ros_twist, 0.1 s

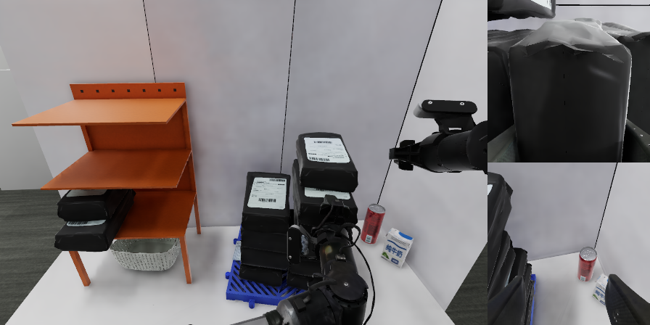R 359 -381 460, 86 -17 -48, -19 -98 1, 55. L 356 -220 328, 98 -21 -3, 2 -1 100, 62. Camera -90 -22 683, 89 -2 -45, -3 -100 -1

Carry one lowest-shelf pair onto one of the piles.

right_twist: {linear: {x: 0.000, y: 0.000, z: 0.000}, angular: {x: 0.00, y: 0.00, z: 0.00}}
right_gripper: {position: 0.055}
left_twist: {linear: {x: -0.001, y: 0.010, z: -0.022}, angular: {x: 0.00, y: 0.00, z: 0.00}}
left_gripper: {position: 0.021}
